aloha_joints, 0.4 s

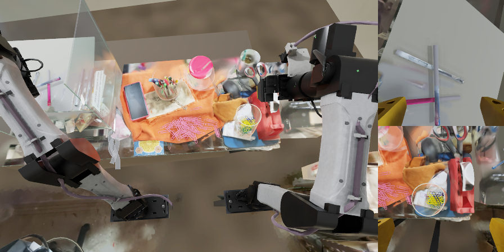R joints -13 78 98 -83 -6 -12, 280 -254 315, 46 1 -89, 2 -100 0, 94. L joints 32 112 136 -81 -15 -80, 352 482 340, 31 51 -80, 81 31 51, 71. Camera -9 23 798, 38 -2 -93, -7 -100 -1
[0.561, 1.947, 2.377, -1.420, -0.268, -1.395, 0.75, -0.220, 1.363, 1.704, -1.450, -0.101, -0.202, 1.00]

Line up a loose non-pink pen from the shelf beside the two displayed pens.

[0.558, 1.950, 2.361, -1.421, -0.277, -1.394, 0.75, -0.220, 1.363, 1.704, -1.450, -0.101, -0.202, 1.00]
